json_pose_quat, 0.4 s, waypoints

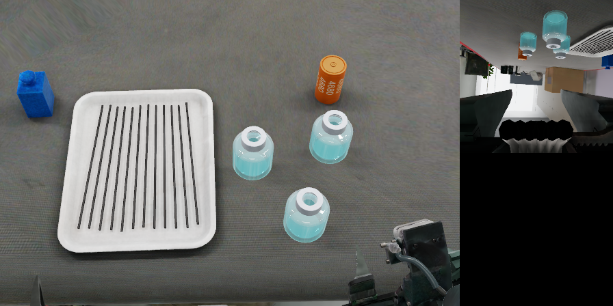R 306 -200 203, 91 21 -35, -25 97 -7, 73. L 247 260 216, 100 0 -10, 0 100 -4, 87. Camera -3 -9 879, 55 1 -83, 1 -100 0
{"right": {"position": [0.306, -0.200, 0.203], "rotation": [0.569, -0.123, 0.812, 0.041], "gripper": 0.073}, "left": {"position": [0.247, 0.260, 0.216], "rotation": [0.672, -0.012, 0.740, -0.014], "gripper": 0.087}}

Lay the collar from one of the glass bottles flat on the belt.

{"right": {"position": [0.410, -0.137, 0.155], "rotation": [0.338, -0.283, 0.894, 0.085], "gripper": 0.062}}
